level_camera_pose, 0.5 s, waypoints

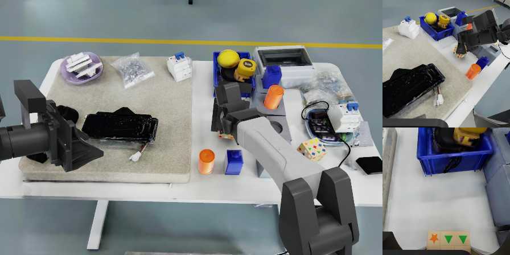R 117 647 445, 9 72 68, 99 0 -13, 51. L -225 469 271, 71 48 52, 68 -24 -69, 74. Camera 687, 0 82 57, 100 0 0
R529662361509572568599500487051 L444617318571548552568476431074

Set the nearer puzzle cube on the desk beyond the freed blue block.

R529666361509573568599499488009
